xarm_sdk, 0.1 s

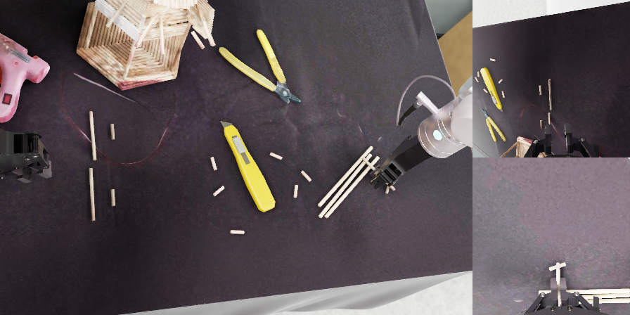R 400 -325 13, 0 0 -100, -64 77 0, 3. L 386 175 88, 0 -57 -82, 0 82 -57, 18. Camera 159 184 709, 34 -35 -87, -13 -94 32
right.set_servo_cartesian([399.5, -325.1, 13.5, -179.9, -0.1, -140.1])
right.set_gripper_position(39)
left.set_servo_cartesian([386.0, 175.4, 88.2, -145.3, 0.0, -179.8])
left.set_gripper_position(211)

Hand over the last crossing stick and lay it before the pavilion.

right.set_servo_cartesian([400.5, -310.8, 28.9, -181.9, 0.6, -142.1])
right.set_gripper_position(0)
left.set_servo_cartesian([386.1, 175.5, 88.2, -145.3, 0.0, -179.8])
left.set_gripper_position(220)
